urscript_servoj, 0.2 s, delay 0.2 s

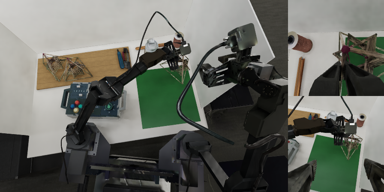R joints 8 -35 -8 10 88 -12, 236 -230 570, 66 29 -70, 41 -91 0, 68. L joints -45 42 -35 -6 39 36, 478 -198 222, 44 -53 -73, -90 -29 -33, 2. Camera -23 -37 995, 31 2 -95, 7 -100 1
servoj([0.1435, -0.6165, -0.1337, 0.1680, 1.5329, -0.2126]) # right
rq_move(0) # right
servoj([-0.7871, 0.7304, -0.6114, -0.0973, 0.6874, 0.6242]) # left
rq_move(248) # left

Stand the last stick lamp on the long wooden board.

servoj([-0.7799, 0.6524, -0.5243, -0.1031, 0.6763, 0.6318]) # left
rq_move(255) # left
